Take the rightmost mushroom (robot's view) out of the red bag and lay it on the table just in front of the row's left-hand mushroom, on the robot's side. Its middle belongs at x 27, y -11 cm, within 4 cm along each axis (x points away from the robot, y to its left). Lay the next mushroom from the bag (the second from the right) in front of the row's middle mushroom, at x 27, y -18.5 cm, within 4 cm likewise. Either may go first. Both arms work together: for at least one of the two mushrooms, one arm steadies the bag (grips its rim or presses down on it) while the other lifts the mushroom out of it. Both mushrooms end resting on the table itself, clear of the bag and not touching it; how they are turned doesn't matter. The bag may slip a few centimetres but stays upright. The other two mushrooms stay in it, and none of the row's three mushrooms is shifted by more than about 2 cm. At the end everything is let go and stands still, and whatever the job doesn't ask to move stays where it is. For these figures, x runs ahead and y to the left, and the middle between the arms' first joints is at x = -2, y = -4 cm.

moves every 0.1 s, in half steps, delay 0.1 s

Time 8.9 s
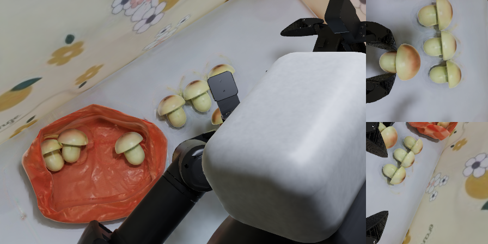C572 R547718367429562534544501590093e627680269 L526749331500591542594486531041e467690244

R550488550502518501500 L495540496
R523490525502508501500 L495524496
R509494512 L497512498
R500496503 L496506499
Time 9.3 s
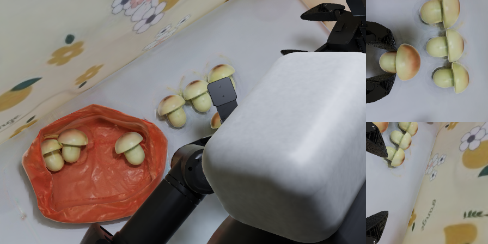C572 R554717373432562540551501586093e627680270 L526754330500591541594487531041e468691243

R500496503 L496504499
R500498503 L496504499
R500498503 L496504499
L497502500
hold
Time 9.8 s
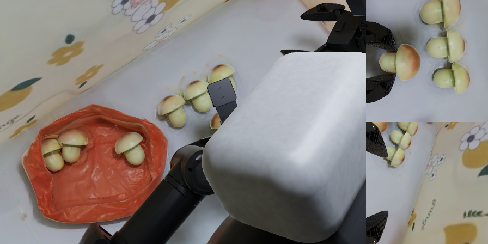C572 R554717373432562540551501586093e627680270 L525754330499591541594487531041e467690244

L497500500499500502516
L497500500500500500516
L500498500500500500513
L500498500500500500506
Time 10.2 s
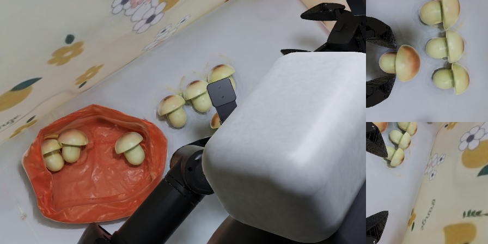C572 R554716373432561540551500586093e627680270 L525754330499591541594487531055e467690244

L502472494
L501448488e482490507
L489418482e467486500
L472400474
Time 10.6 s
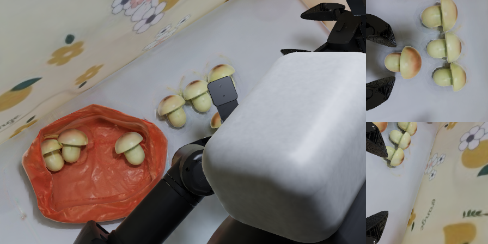C572 R554716373432561540551500586093e627680270 L524745327499592540594487531056e462689242

L431424468505500494500
L395456463506500489500
L364482457504496491500
L367486459506498492500
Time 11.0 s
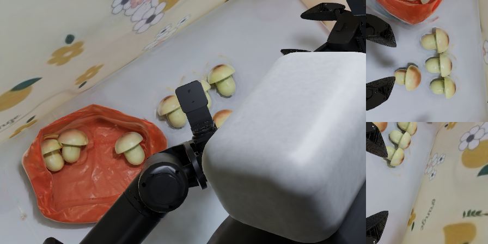C572 R554716373432561540551500586093e627680270 L507734320506590543593479530056e448682231

L366492455505498494500
L366492455504498491500
L371494457503498492500
L375496460504496495500
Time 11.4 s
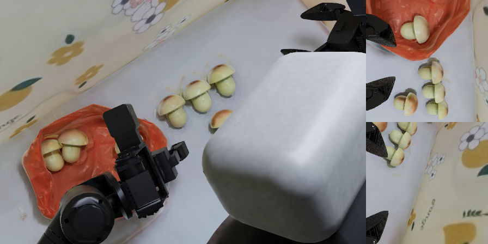C572 R554716373432561540551500586093e627680270 L482733311513588546591471529056e433668212

L407496470
L431498475501498498500
L467498487
L482502494
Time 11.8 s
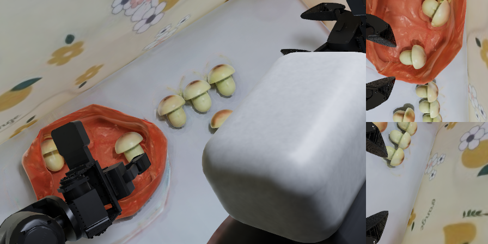C572 R554716373432561540551500586093e627680270 L470732307515586548590468529056e428658202

hold
hold
L503522510500496500500
L505542519500492500500
L512562527498488499500
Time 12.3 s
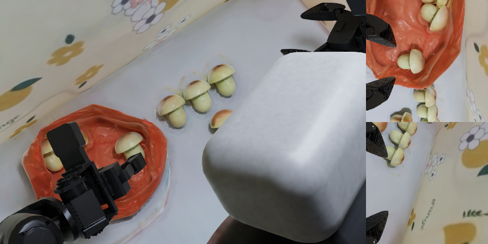C572 R554716373432562540551500586093e627680270 L469736309513586549589469532056e429660203

L513572532498488499500
L514570531498494499500
L514562528
L509546524
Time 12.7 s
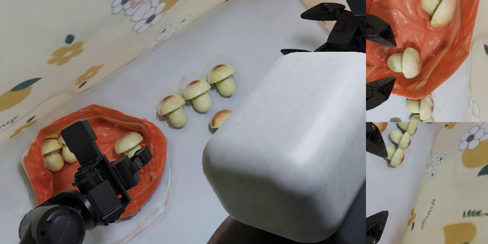C572 R554716373432562540551500586093e627680270 L470748314510586549588469536056e433668208

L507536520
L502520511498498499472
L500508503498500499472
L499502502500500500478
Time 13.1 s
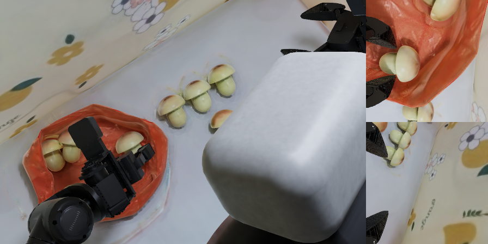C572 R554716373432562540551500586093e627680270 L471754318511587549587468537041e435672212

L500500500500500500487e507506498
L500500500500500500487
L500500500500500500487
hold
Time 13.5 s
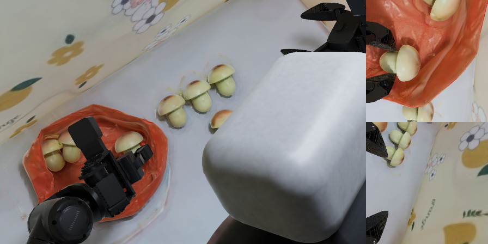C572 R554716373432562540551500586093e627680270 L472754318511587549587468537041e435672212

L500484497
L499466494
L500438490
L497422488
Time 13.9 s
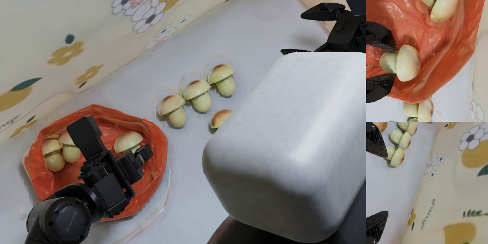C572 R554716373432562540551500586093e627680270 L472750316511587548587468537041e434671211

L497416488
L497420488
L499438492
L498452496
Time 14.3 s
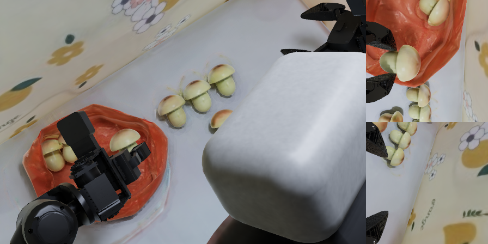C572 R554716373432562540551500586093e627680270 L471733313511587548587468537041e431665207

L500474497
L498490499e505506494
Le506508495
hold
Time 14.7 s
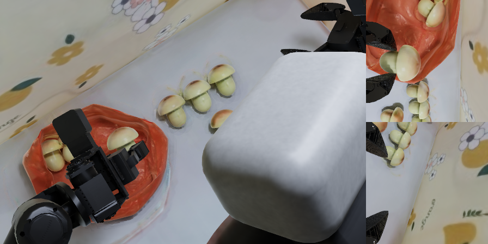C572 R554716373432562540551500586093e627680270 L471731313511587549587468537041e430665207

hold
hold
L521500506500502503490
L542500507498502506490
L582502512495506506490
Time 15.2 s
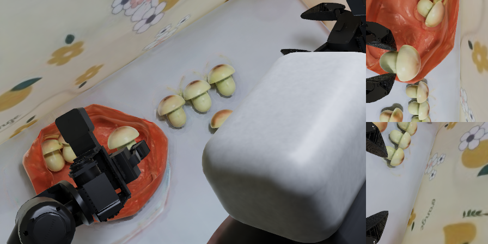C572 R554716373432562540551500586093e627680270 L474731313508587548588472537041e433668210

L599502518496508509490
L619502522494510511490
L624502522493510512490
L619526522494510511490
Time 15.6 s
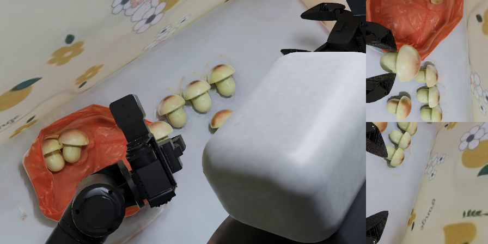C572 R554716373432562540551500586093e627680270 L494732317501590543592482534041e442679223

L607552518496508509490
L564578506494504505490
L530590497
L499576494
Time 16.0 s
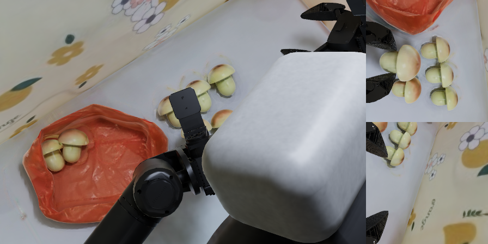C572 R554716373432562540551500586093e627680270 L508745320499591542594487530041e453686232

L500556493
L500540497
L500534497
L502520497
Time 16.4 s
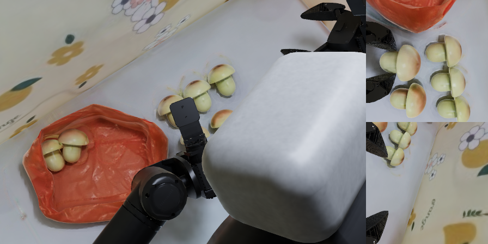C572 R554716373432562540551500586093e627680270 L508753320499591541594487531041e454687230

L502508497
hold
hold
L501502498500500500516
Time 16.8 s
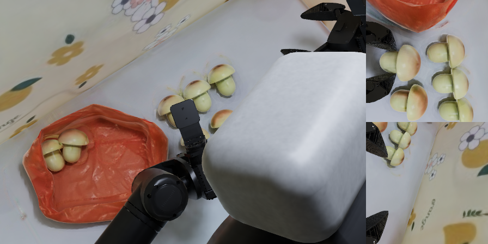C572 R554716373432562540551500586093e627680270 L508754320499591541594487531041e454688230

L501502498500500500516
L500500500500500500513
L500498500500500500506
L499474494
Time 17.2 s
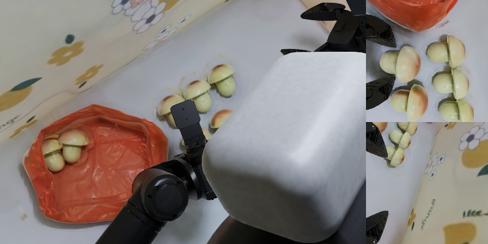C572 R554716373432562540551500586093e627680270 L508754319499591541594487531055e454687230

L498452489
L492420484
L485400476
L461400463503500500536
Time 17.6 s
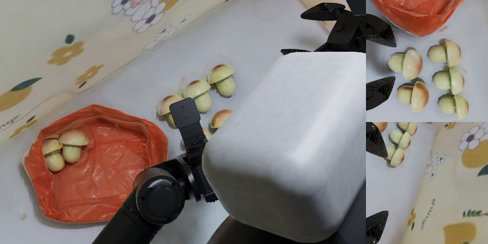C572 R554716373432562540551500586093e627680270 L507741315499592539594488531056e450685227

L436412449503500500536
L418430443503500502529
L420440447503500502513e423428436
L439458458e438434453
